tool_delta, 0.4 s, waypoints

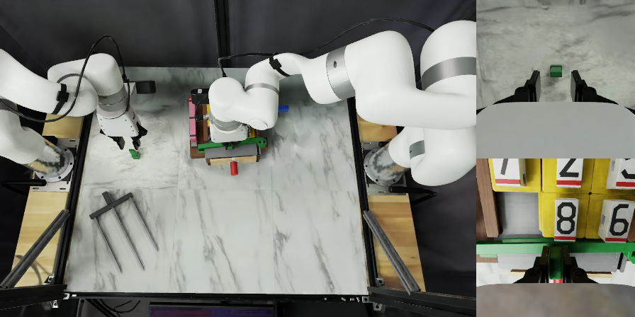R -27 880 358, -1 100 0, 99 1 10, 12. L -337 905 366, -1 97 -26, -100 0 3, 39. Camera 991, 0 94 33, 100 0 0

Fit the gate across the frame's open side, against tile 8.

R505500500500500506498 L500500500500500500501
